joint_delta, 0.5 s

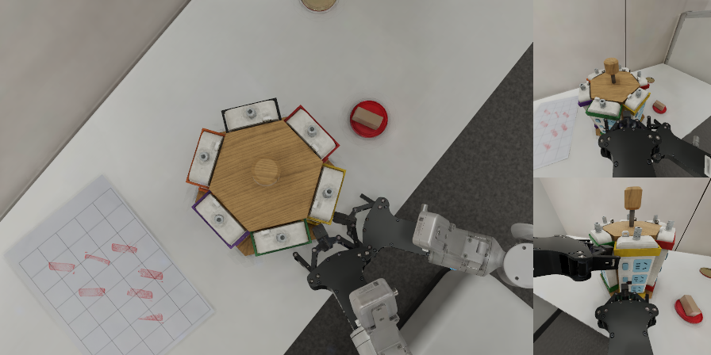R joints 11 13 -28 -80 17 9 0, 576 -49 102, 88 40 -26, 42 -91 0, 0. L joints -21 8 35 -88 -23 30 12, 591 -8 180, 86 -37 -34, -39 -92 1, 0. Camera 650 35 951, 6 -7 -100, -77 -64 0

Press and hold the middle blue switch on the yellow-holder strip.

R512494497516500498500500 L501500501500501500502500
